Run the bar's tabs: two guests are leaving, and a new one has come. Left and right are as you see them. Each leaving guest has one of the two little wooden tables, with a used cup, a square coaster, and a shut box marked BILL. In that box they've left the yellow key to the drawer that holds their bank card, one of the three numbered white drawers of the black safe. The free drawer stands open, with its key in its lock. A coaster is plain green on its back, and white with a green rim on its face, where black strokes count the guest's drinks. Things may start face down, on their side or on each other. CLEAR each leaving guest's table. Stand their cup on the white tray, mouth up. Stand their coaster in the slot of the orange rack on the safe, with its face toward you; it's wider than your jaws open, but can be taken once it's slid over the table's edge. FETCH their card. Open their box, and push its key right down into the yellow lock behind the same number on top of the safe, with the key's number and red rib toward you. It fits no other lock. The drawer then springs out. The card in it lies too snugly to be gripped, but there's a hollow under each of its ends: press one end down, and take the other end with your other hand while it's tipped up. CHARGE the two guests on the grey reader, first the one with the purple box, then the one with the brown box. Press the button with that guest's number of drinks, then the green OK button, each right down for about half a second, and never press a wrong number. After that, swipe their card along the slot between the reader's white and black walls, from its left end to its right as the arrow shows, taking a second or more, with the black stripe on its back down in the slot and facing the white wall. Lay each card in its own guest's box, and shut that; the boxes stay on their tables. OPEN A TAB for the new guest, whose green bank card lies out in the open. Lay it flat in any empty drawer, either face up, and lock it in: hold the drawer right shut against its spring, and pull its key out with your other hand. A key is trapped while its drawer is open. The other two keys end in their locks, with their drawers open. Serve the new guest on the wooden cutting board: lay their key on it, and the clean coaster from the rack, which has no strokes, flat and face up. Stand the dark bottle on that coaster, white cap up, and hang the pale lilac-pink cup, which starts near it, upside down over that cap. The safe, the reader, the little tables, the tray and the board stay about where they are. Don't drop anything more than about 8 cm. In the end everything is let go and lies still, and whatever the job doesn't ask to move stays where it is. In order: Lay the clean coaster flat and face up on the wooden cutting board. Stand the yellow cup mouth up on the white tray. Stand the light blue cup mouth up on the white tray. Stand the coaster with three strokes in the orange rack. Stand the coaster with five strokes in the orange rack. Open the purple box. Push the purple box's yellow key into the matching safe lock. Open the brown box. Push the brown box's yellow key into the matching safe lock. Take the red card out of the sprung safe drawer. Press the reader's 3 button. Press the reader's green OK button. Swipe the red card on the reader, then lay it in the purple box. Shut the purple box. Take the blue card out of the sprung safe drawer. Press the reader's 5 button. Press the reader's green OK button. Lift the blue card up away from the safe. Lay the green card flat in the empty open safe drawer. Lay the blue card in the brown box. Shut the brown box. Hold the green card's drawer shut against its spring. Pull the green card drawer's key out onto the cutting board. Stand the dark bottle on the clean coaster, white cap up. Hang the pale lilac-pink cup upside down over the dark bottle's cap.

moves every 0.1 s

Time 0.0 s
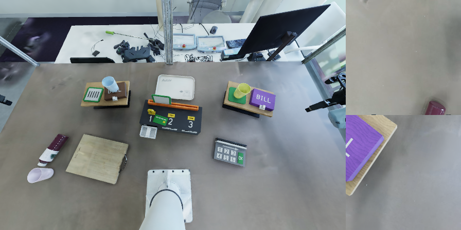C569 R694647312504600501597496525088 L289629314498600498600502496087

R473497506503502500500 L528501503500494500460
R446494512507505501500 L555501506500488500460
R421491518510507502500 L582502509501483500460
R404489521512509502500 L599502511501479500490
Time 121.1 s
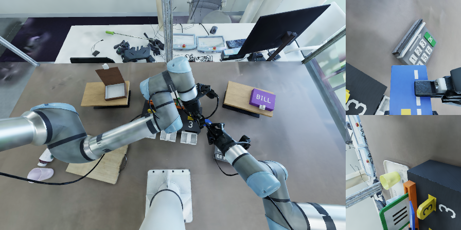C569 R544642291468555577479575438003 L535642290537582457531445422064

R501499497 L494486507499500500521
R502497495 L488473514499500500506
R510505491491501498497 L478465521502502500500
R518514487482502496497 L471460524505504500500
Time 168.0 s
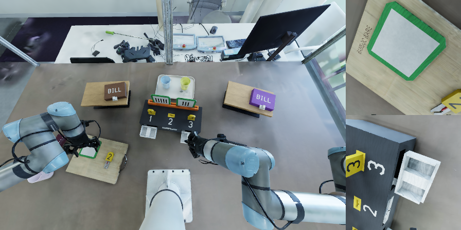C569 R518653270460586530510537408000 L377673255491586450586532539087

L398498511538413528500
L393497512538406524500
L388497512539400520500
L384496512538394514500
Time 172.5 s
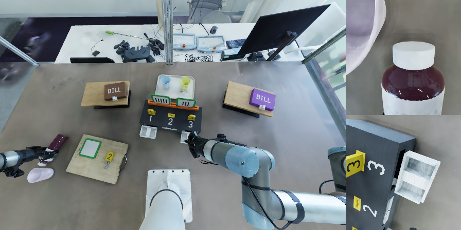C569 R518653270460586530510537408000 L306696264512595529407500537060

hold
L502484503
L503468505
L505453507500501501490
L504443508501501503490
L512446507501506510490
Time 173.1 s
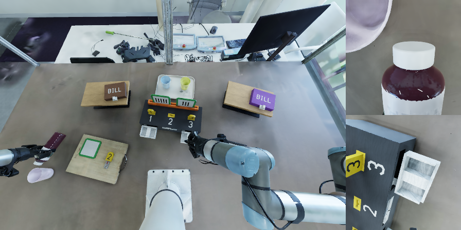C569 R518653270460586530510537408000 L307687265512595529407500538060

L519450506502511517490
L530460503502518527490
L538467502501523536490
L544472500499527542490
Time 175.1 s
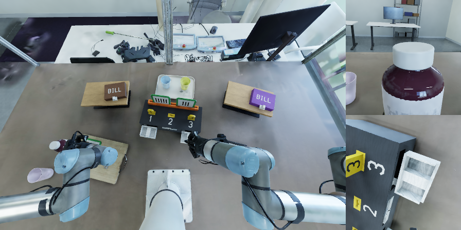C569 R518653270460586530510537408000 L359662266408535518517494598060

L509522499493501507490
L504521499496500504490
L501518499
L500514499
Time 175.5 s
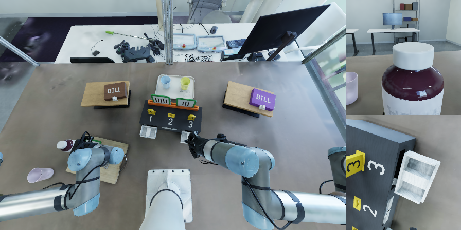C569 R518653270460586530510537408000 L361666266407532517518499598060

L499511500
L499507500
L499504500
L499502500
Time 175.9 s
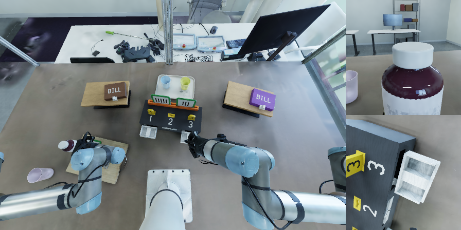C569 R518653270460586530510537408000 L361668266406531517518500598060

L500502500
L500502500
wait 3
L500500500
L500499500
L500499500500500499528
L500499500500500499528
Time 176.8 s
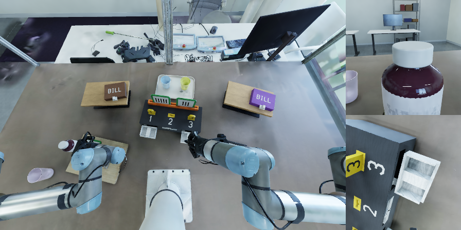C569 R518653270460586530510537408000 L361669266406531517518500598060

L500499500500500500528
L499499500500500500528
L512495497500500500524
L526491495500500500509
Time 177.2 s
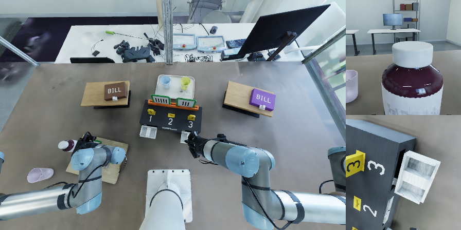C569 R518653270460586530510537408000 L362668266407531517518500598087

L540487492
L549485490
L540491474
L529498459
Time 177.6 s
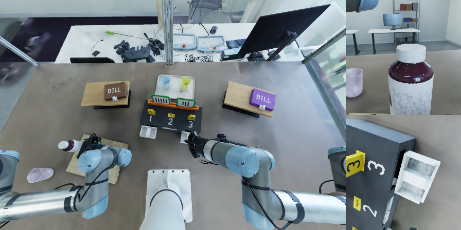C569 R518653270460586530510537408000 L370666264407532517518500598087

L514506442
L503512429
L493516424
L485519422500501500500
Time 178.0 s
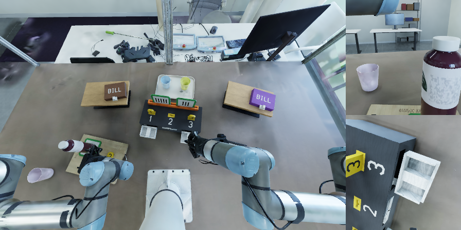C569 R518653270460586530510537408000 L373668248407532517518500598087

L472520430500503501500
L461522439500505500500
L446522452500507501500
L434523463500509501500
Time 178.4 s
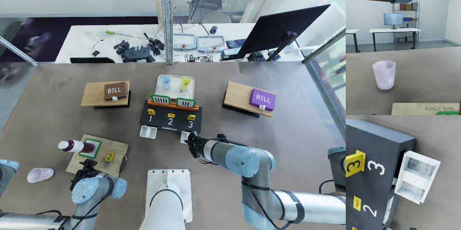C569 R518653270460586530510537408000 L365673232407531520521500598087

L425523472500510501500
L419523477500511501500
L417523480500511500500
L415523481500511500500
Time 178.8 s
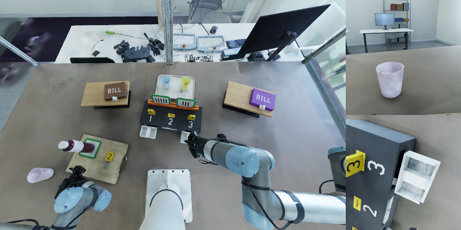C569 R518653270460586530510537408000 L349678227409530527529500596087

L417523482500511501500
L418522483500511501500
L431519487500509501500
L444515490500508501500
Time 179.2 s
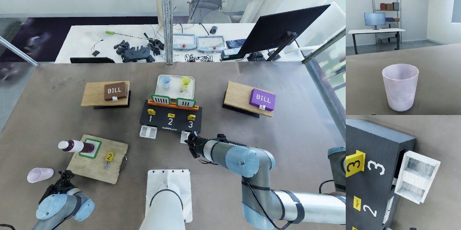C569 R518653270460586530510537408000 L328684222412530536538500593087

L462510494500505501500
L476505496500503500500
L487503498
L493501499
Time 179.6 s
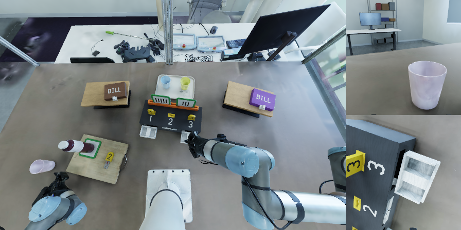C569 R518653270460586530510537408000 L321686221413530539541500591087

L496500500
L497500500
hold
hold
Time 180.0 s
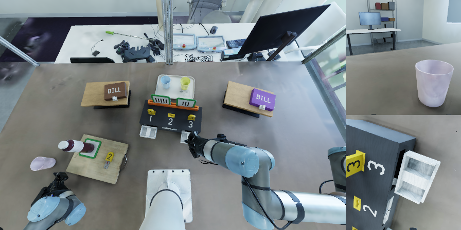C569 R518653270460586530510537408000 L320686221413530539541500591087

hold
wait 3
L494500513500510500500
L487501525500520500500
L480502536500529500500
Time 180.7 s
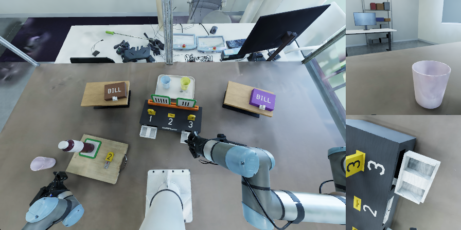C569 R518653270460586530510537408000 L319686223416530545547500588087

L475503543501534500500
L472506544501529500500
L470508543500523500500
L470510539500515500500
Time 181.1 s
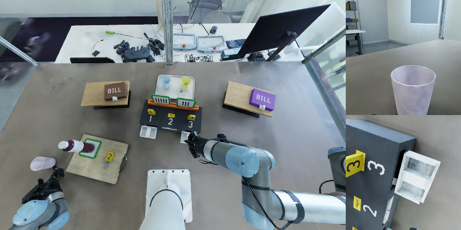C569 R518653270460586530510537408000 L312688233429530564567499574087

L470511535500508500500
L472511530500504500500
L474510528
L477509524
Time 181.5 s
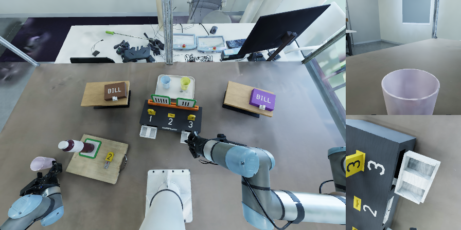C569 R518653270460586530510537408000 L306690241433530568571499571087

L479508521
L485506515
L490504510
L494502506500500500460
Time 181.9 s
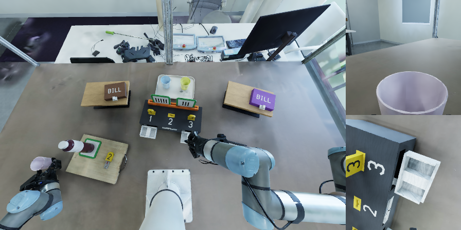C569 R518653270460586530510537408000 L302692245433530568571499571087

L497500503500500500460
L499500502500500500460
hold
L500500500500500501460
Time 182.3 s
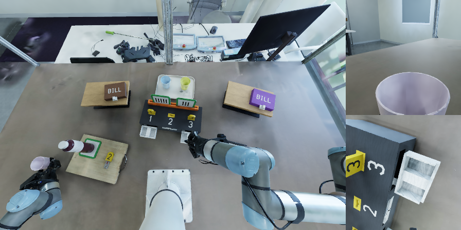C569 R518653270460586530510537408000 L301692245433530568571499571067

L500500500500500500460
L500500499500500500460
L501500499500500500460
hold
L501483499
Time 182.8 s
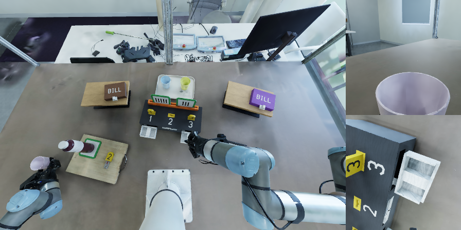C569 R518653270460586530510537408000 L301692246433529568571500571067

L501466499
L502450499499501501490
L501439500498501502490
L510436504491504514490
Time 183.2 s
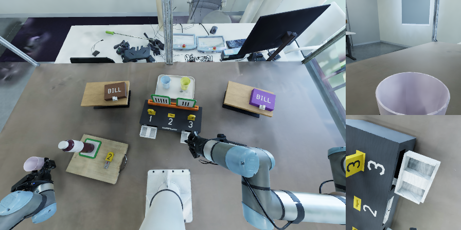C569 R518653270460586530510537408000 L301682245433529568571501570067

L519435508483507524490
L533438513471510541490
L544441517462513554490
L551443521454513564490
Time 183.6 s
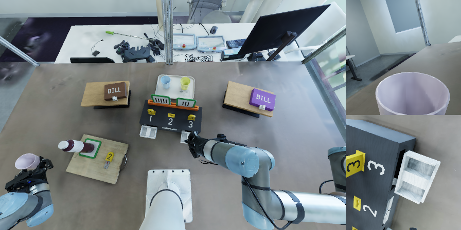C569 R518653270460586530510537408000 L308667248430523568571535561067

L557445522449512569490
L559445523446509572490
L562444524444506574490
L563443525441503576490
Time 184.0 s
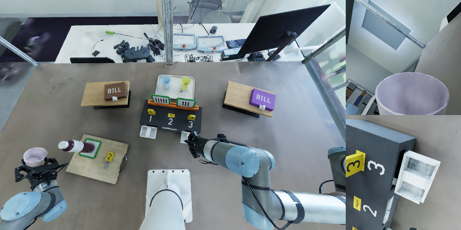C569 R518653270460586530510537408000 L321655252427510568541586531067

L565442525439500578490
L567440526437496579490
L569439526435493581490
L570437527433489582490
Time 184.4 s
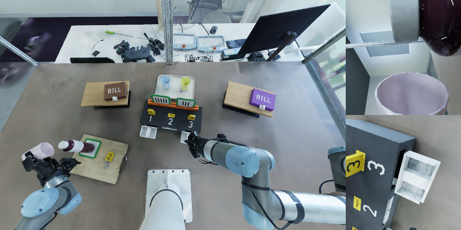C569 R518653270460586530510537408000 L334644257425497566487599490067

L571436527431486582490
L572435528430481583490
L573434528429478583490
L567447526435477575490
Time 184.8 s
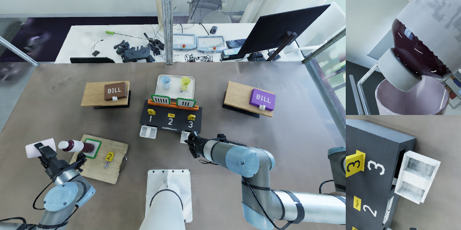C569 R518653270460586530510537408000 L348632262424484563443563448067

L561459524442477567490
L547478518456481552490
L533495513469486536490
L520503508482491521490
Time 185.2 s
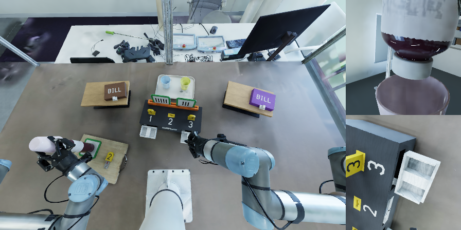C569 R518653270460586530510537408000 L359625267425473560436510424067

L510505505491495511490
L505504503495498505490
L502502502498499502490
hold
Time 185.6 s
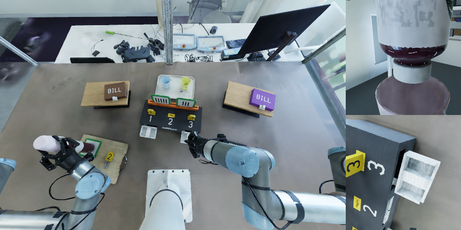C569 R518653270460586530510537408000 L361626267425471559438501422067

hold
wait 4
L500508499
L500516499
L500523499
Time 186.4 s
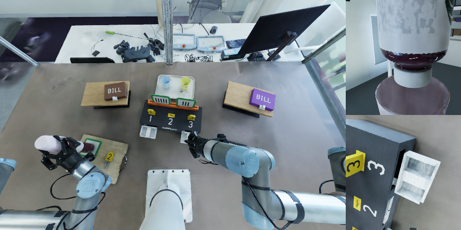C569 R518653270460586530510537408000 L361628268425471559438501421067

L500528500
L500531500
L500532500
L500530500
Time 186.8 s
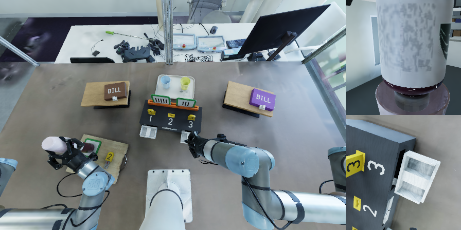C569 R518653270460586530510537408000 L361635268425471559438501421067

L500528500
L500524500
L500520500
L500516500
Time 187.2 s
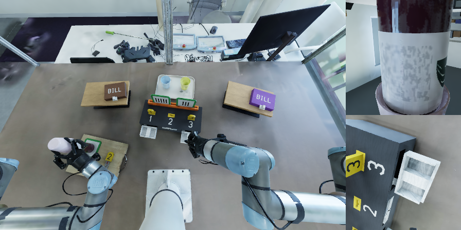C569 R518653270460586530510537408000 L361641268425471559438501421067

L500514500
L500509500
L500506500
L500503500
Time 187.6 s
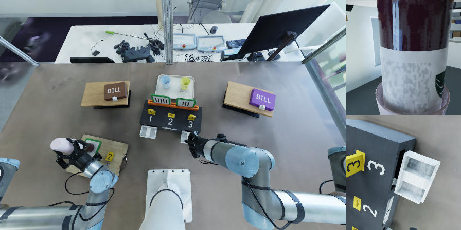C569 R518653270460586530510537408000 L361644268425471559438501421067

hold
hold
hold
hold
L500500500500500501520
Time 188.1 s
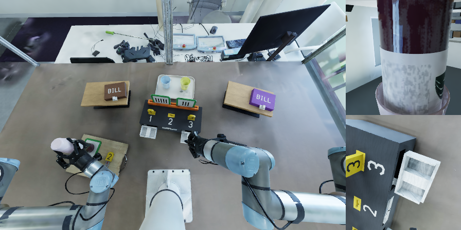C569 R518653270460586530510537408000 L361644268425471559438501421067

L500500500500500501520
L500500500500500501520
L500500499500500500520
L510499492500500500518
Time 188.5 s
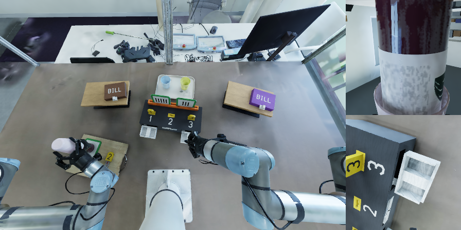C569 R518653270460586530510537408000 L361644268425471559438500421086

L519498484
L529496476
L536495471
L542489466
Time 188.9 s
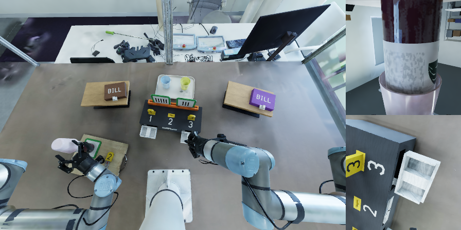C569 R518653270460586530510537408000 L367643263425471559438500421087

L546483463
L541482467
L535482472
L524487480
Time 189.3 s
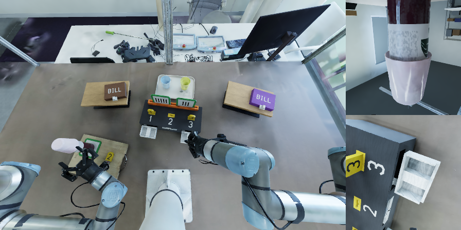C569 R518653270460586530510537408000 L376640256425470559438500421087

L515492488
L508496493
L504498496
L502499498
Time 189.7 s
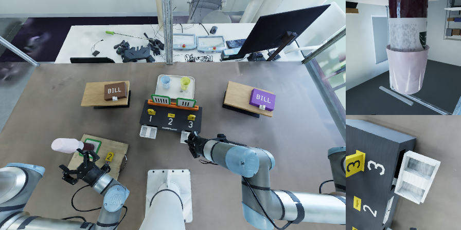C569 R518653270460586530510537408000 L380638253425470559438500421087

hold
hold
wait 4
R500500500500500500540
R500500500500500500540
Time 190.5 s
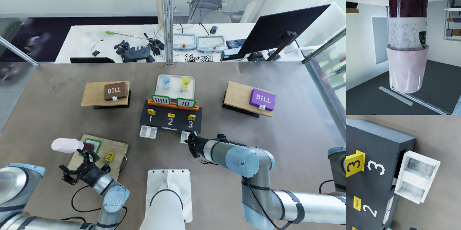C569 R518653270460586530510537408001 L380638253425471559438500421087

R500500500500500500540
R500500500500500500540
R500500500500500500540
R500500500500500500540
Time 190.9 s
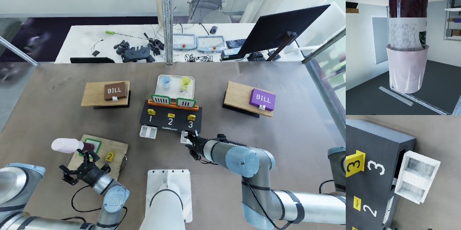C569 R518653270460586530510537408041 L380638253425471559438500421087

R500500500500500500540
R500500500500500500540
R500500500500500500536
R500500500500500500521
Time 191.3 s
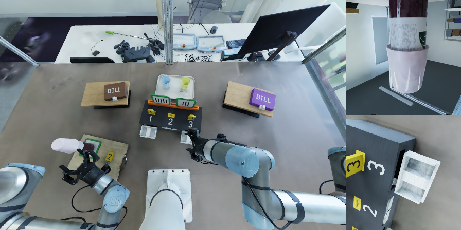C569 R518653270460586530510537408079 L380638253425471559438500421087

R500500500500500500509
R500500500500500500508
hold
hold
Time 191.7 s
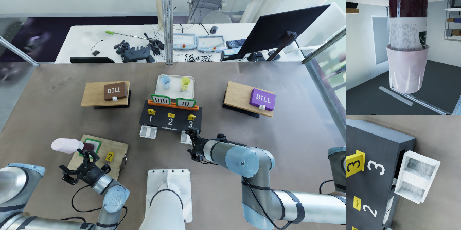C569 R518653270460586530510537408088 L380638253425471559438500421087

hold
hold
hold
hold
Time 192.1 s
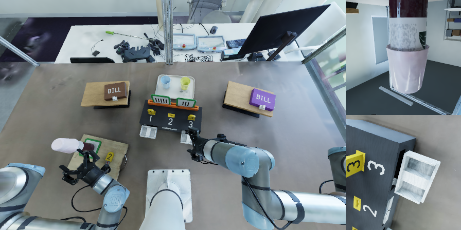C569 R518653270460586530510537408088 L380638253425471559438500421087

hold
hold
hold
hold
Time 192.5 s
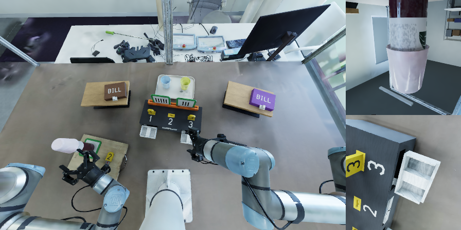C569 R518653270460586530510537408088 L380638253425471559438500421087

hold
hold
hold
